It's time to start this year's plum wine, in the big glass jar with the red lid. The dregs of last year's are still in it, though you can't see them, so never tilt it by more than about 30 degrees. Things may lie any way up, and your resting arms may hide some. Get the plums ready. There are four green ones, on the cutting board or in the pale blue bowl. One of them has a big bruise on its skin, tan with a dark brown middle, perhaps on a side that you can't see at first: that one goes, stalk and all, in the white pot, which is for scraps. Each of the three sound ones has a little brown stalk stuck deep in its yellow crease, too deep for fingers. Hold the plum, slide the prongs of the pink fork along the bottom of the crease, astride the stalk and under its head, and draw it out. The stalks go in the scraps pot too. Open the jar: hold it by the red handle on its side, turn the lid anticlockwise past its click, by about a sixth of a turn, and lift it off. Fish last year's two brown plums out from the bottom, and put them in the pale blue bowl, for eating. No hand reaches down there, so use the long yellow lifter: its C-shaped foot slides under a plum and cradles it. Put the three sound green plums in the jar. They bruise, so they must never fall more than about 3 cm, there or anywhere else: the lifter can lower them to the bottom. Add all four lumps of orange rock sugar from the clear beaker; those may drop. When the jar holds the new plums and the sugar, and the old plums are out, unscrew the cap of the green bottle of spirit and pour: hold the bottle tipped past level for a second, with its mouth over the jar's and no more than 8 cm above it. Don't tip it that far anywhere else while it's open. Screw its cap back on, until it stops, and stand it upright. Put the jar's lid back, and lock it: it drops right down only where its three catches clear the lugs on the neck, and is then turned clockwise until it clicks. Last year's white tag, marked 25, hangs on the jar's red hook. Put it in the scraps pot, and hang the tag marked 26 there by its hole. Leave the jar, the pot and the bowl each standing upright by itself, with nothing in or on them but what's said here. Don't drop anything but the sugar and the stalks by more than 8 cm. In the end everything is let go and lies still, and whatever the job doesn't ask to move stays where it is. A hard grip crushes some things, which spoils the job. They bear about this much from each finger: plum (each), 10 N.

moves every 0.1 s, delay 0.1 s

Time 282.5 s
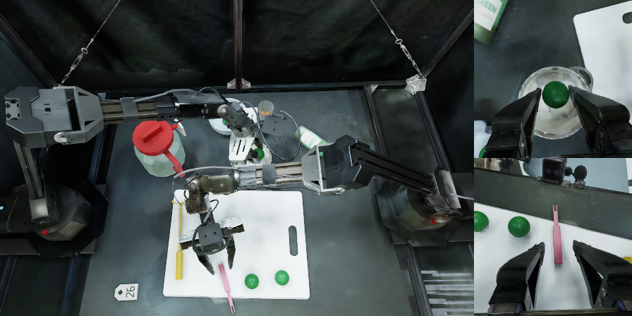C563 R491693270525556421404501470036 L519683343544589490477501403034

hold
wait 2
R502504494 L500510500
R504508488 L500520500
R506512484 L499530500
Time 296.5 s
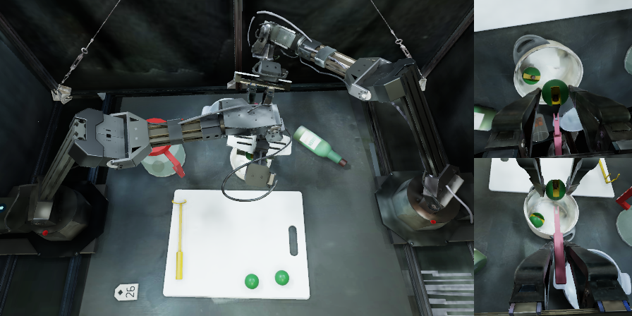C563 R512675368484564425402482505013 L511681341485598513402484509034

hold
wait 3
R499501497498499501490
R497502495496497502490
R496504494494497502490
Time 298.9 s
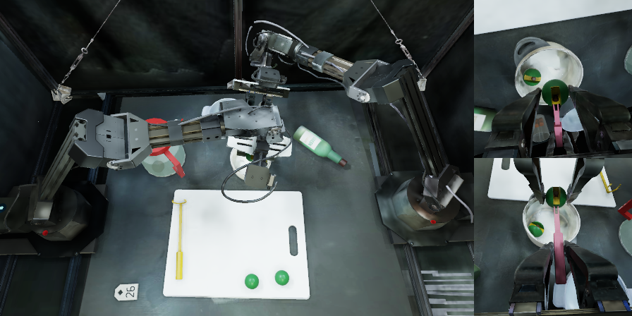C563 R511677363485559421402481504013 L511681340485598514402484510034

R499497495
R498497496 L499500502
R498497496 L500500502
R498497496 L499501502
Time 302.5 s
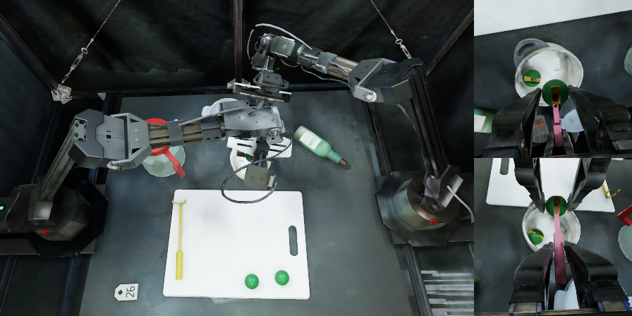C563 R511676358484559421402480505013 L511681340485598514402483510034

R498498490
R498498493
R499495496
R500491497
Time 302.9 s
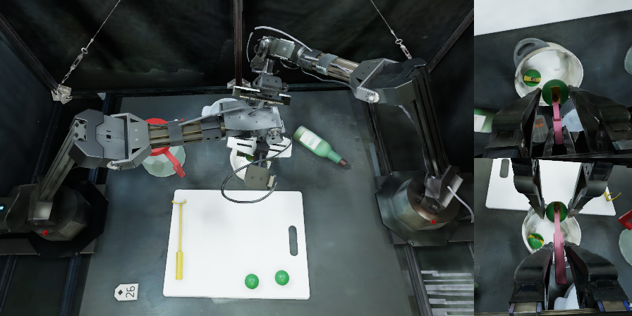C563 R511676356484559421402480505013 L511681340485598514402483510034

R501487499
R502485501
R502485506
R502485511
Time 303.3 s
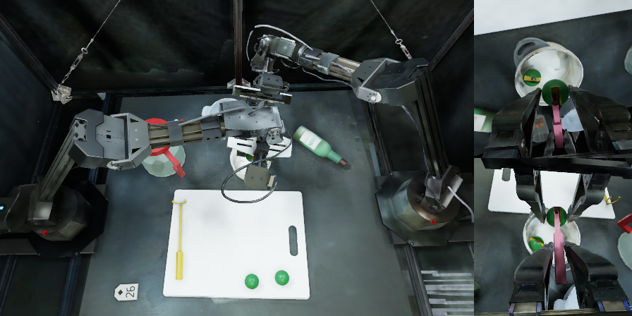C563 R511674355485559420402480503013 L511681340485598514402483510034

R501488510
R501493509
R500497507
R500497505
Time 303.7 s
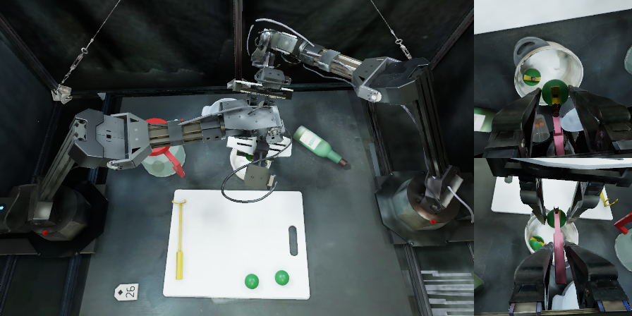C563 R512671357486559421402479503013 L511681340485598514402483510034

R500499504
R500500502
hold
hold
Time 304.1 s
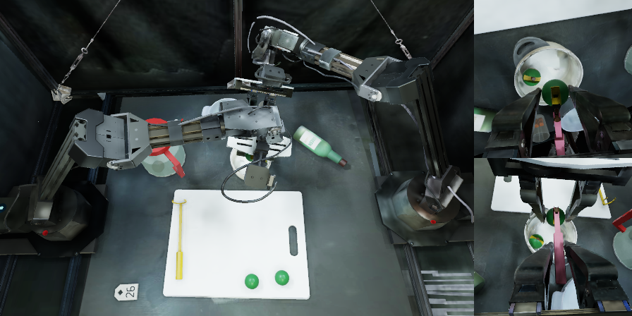C563 R512670358485559421402479503013 L510681340485598514402483510034

hold
L499500487
L497498474500499499500
R500498501507500498490 L490496463501499498500
R499495501515501497490 L485490457501499495500
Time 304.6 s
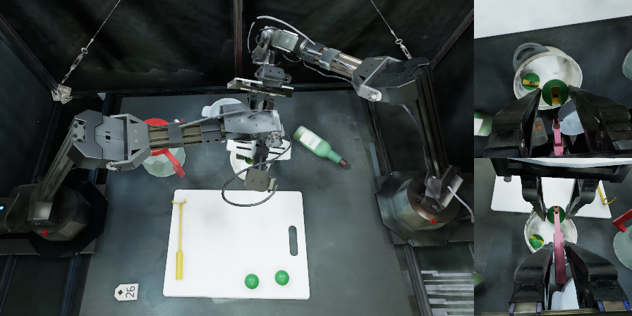C563 R512671358485560421402480503013 L510682337484598514402483507034

R498491499518501497490 L478492460501498494500
R498490495518499497490 L472498466501498494500
R499494493515498497490 L472503473501498495500
R500497494514499497490 L472508475502498495500
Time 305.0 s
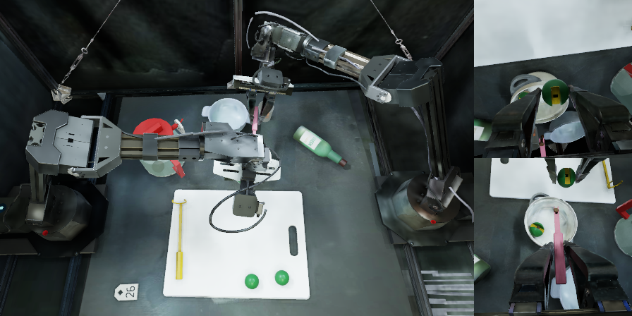C563 R511669360486574435401483502013 L503681324489598515401489504034

R500498495514500497490 L471513474502497495500
R500498495514499498490 L472515474502498495500
R499499495515499497490 L474520476502498495500
R499501494517499497490 L475525478502498495500
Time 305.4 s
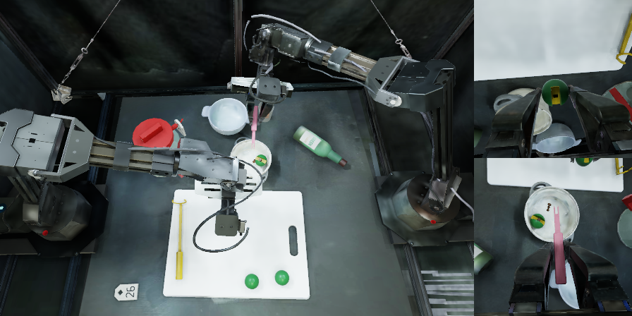C563 R511669360488585448401486500013 L494686316495598517400495499034

R499501494514499497490 L481521484501499496500
R498502493515499497490 L487520489
R499505495517500497490 L492521494500500498500
R499507493520499496490 L494523497
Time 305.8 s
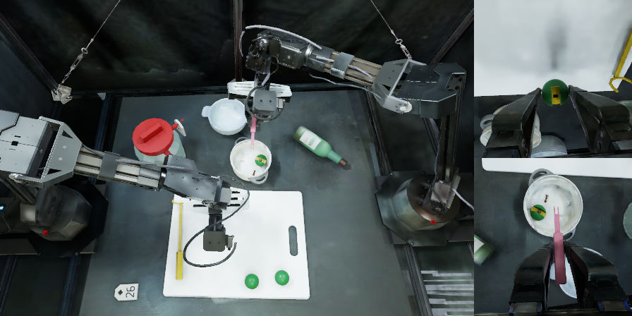C563 R510671360491593464401490498013 L490693311499598518400500497034

R498508491521499496490 L494525497
R498507490521499496490 L494520497
R498508491521498496490 L494514498
R499507491522498496490 L495509498501500502514
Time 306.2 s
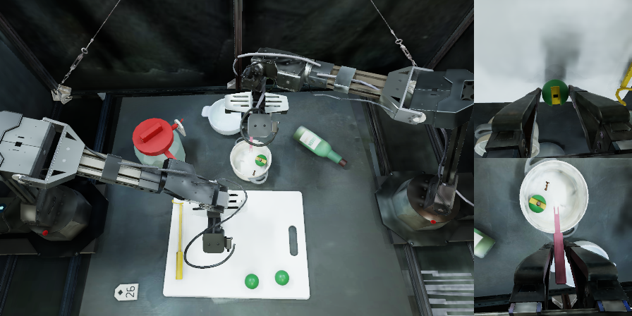C563 R509674358495599488400495498013 L490698310502598518400502496034

R499508491522498496490 L494509498501500502514
R499503492514497497490 L494509498501501503509
R500501495507497498490 L494508498
R502499499503498499490 L496493495500500502500
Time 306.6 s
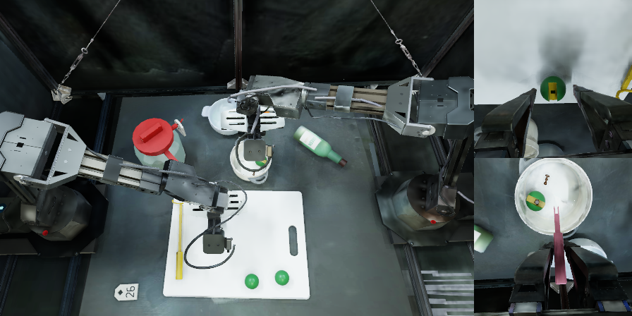C563 R508676356499600508400499497013 L489699310501598518400501496047

R503499501 L497478492499499501500
R503499500 L503471484496493497500
R503499499 L510469478492487492500
R504487499498501500490 L514477474490484490500
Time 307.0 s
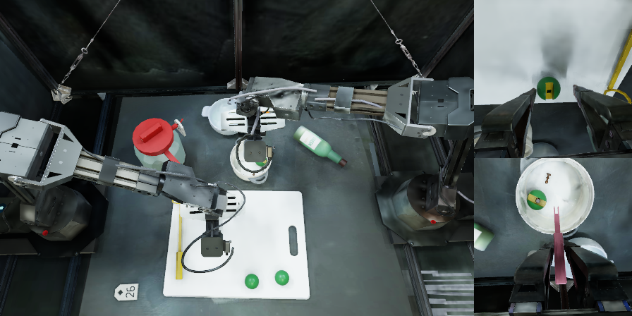C563 R509676356500600509400500496013 L487695307498599516400499491047

R505475500495504501490 L515484473489482489500
R506476500489508501490 L515489473489482489500
R507483503485512502490 L515489473488481489500
R508492503482514502490 L513490473488482490500
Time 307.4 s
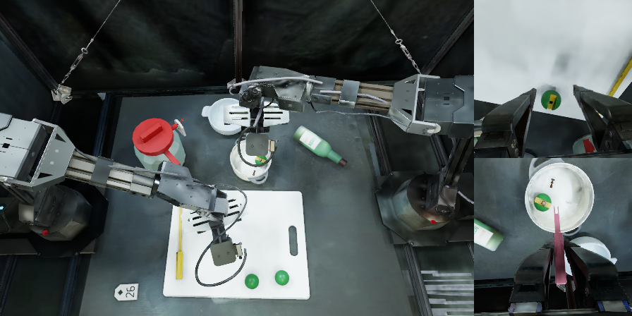C563 R511671355501600501400501502013 L492692298506600505405507468047

R508497502482514503490 L512491473489482490500
R508501501481514502490 L510492473489482490500
R508503500481514502490 L510493473489482490500
R510505499480514500490 L511492473488482490500
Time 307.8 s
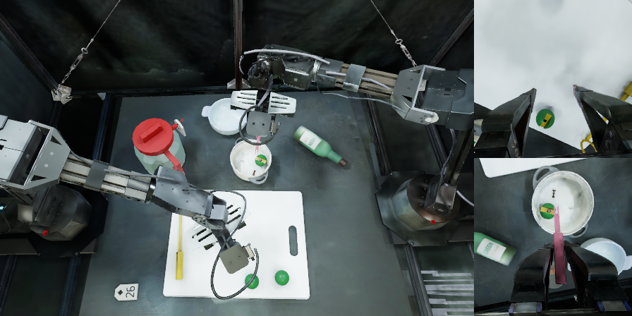C563 R515669356497598480402501519013 L496691289516599496416511446047

R511507499480514500490 L512492474488481490500
R511508499479514500490 L511492474488481490500
R511508499479515500490 L510492473489482490500
R510508498479515500490 L511491473489482490500
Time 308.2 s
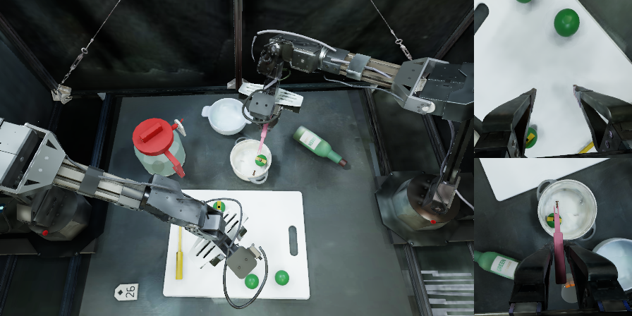C563 R519670356491591459406506534013 L500691281528595488433511426047

R510507498479514500490 L511492474489482490500
R510507498479514500490 L511491475489482490500
R510507498479514500490 L511491475489483489500
R510507499479514500490 L511490475489484489500
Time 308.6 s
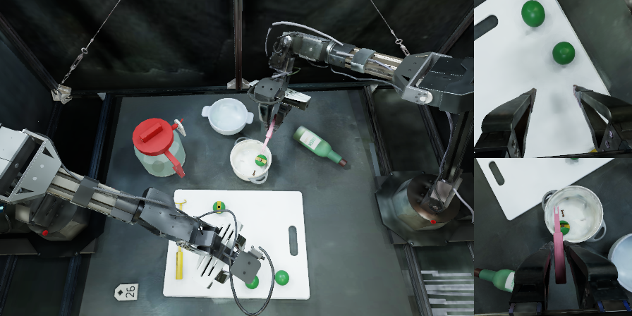C563 R523672356482579442413515548013 L504691273540590485455506411047

R511507499479514500490 L511490475489484489500
R510506499479514501490 L508492484494490493500
R510505499479515501490 L505494492498497495500
R510506499478515501490 L503496499
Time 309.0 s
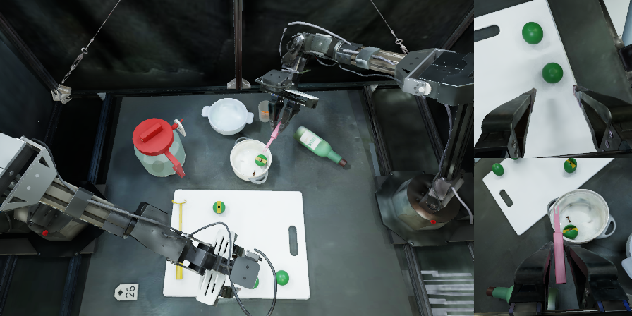C563 R527673356471565430422527557013 L506689266551584484471500404047

R510505500478515501490 L503497500
R510505499478514501490 L502496500
R509505500479514501490 L502497500
R510505500479514501490 L502497500
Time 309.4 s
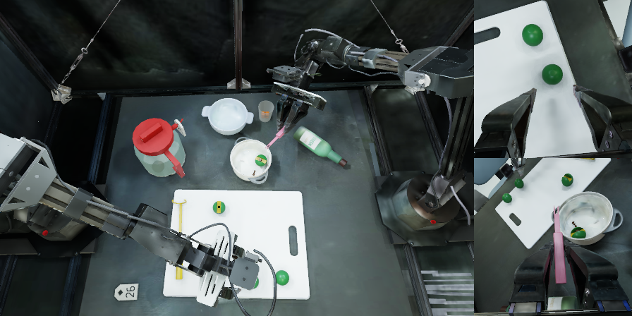C563 R531674356458547423432540562013 L507689266552584485471500404047

R510505500479514501490 L501497500
R510504501478515501490 L501497500
R510504501478515501490 L501497500
R507504500485510500490 L501497500
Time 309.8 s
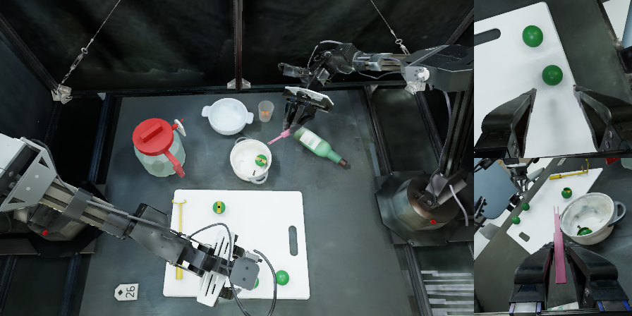C563 R535675356444529422443554561013 L507689266553584485471500404047

R506504500487508500490 L501497500
R506503499486509501490
R506504499486509501490
R508504502485510501490
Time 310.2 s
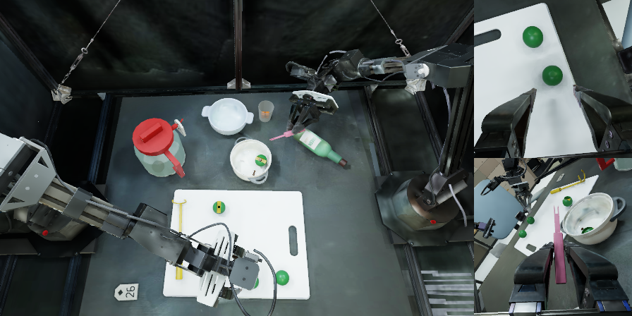C563 R537675356436517425449563558013 L507688266553583484471500404047

R507504502485510501490
R507504501485510501490
R505503500490507501490
R503503500494503501490
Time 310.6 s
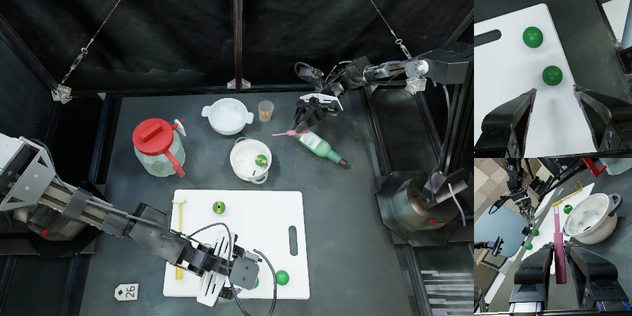C563 R539676356428507431455571554013 L507688266553583484471500404047

R501503499496501500490
R500503499
R500502499
R500503499
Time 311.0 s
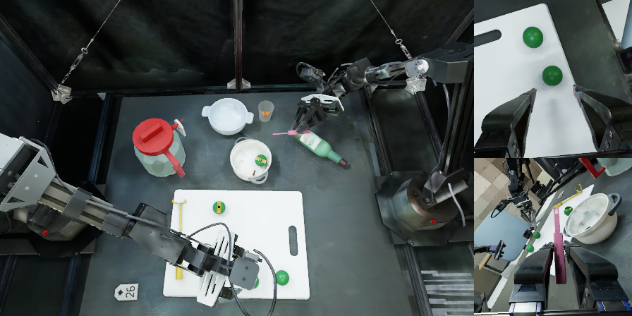C563 R539676356427505432456572553013 L507688266553583484471500404047

R500502499
hold
hold
hold
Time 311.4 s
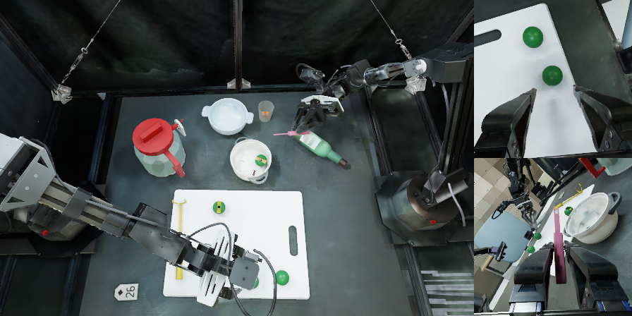C563 R539676356427504432456574552013 L507688266553583484471500404047

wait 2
R499492490500504501490 L505509499
R497485480499508502490 L510516497
R491481482501506503490 L514522495
R485483488502503502490 L515523495
R488490493 L515522495
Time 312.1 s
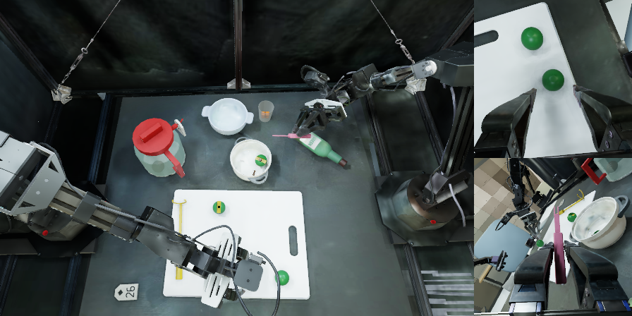C563 R538673352422501438459574553013 L510692265553583484471501404047

R493494496 L514521496
R498497499 L510515497
R499497500 L506509498
R499498499 L504505498
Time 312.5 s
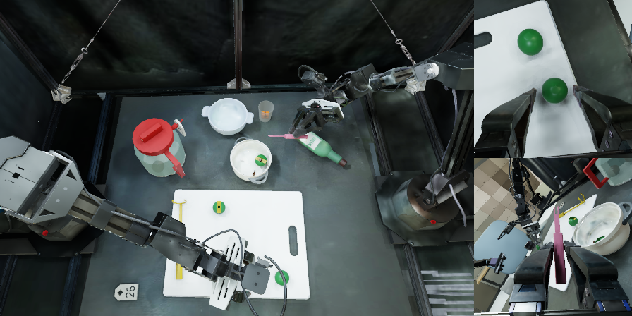C563 R536671351421501438459573554013 L513697264553583485471501404047

L503504498
L503504498500500501495
L501503499500500501495
L500502499500500500494
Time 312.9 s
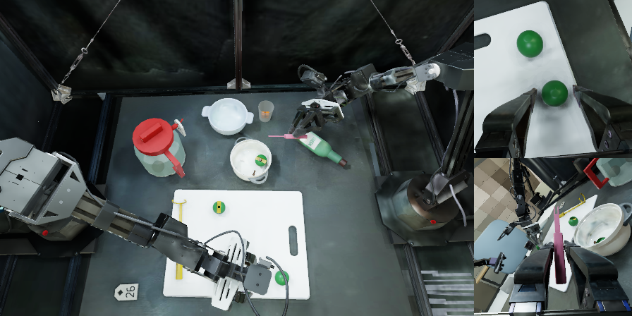C563 R536671350421502438459573554013 L514698264553583484472500404045

L500501500500501500494
L500500501500501500494
L500500500500500500494
L500500500500500500494
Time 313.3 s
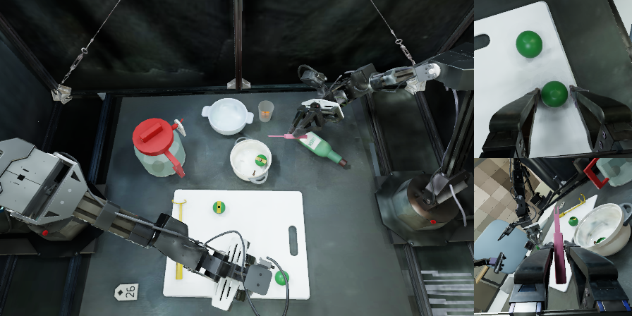C563 R536671350421502438459573554013 L514698264553583484471500404037

hold
hold
hold
hold
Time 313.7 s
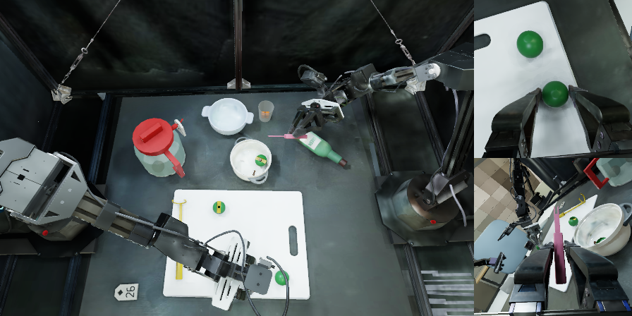C563 R536671350421502438459573554013 L514698264553583484471500404035

L500500499500500500495
L500500500500500500507
hold
hold
hold
